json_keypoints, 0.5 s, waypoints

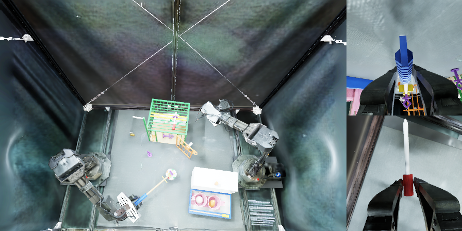R 309 -265 123, 19 -44 -88, -92 -38 0, 14. L -166 168 64, 33 -38 -86, 76 65 0, 20. Camera -216 10 1234, 44 -1 -90, 1 -100 2
{"right": {"points": [287.0, -212.6, 228.5, 325.2, -258.7, 123.0, 293.7, -271.8, 122.9]}, "left": {"points": [-205.5, 213.7, 167.8, -151.3, 180.6, 64.1, -181.6, 154.8, 64.1]}}

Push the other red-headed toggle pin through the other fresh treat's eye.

{"right": {"points": [268.3, -180.0, 314.5, 310.8, -218.5, 208.6, 293.6, -228.5, 207.2]}, "left": {"points": [-205.4, 213.7, 167.8, -158.8, 174.1, 64.1, -174.0, 161.2, 64.1]}}
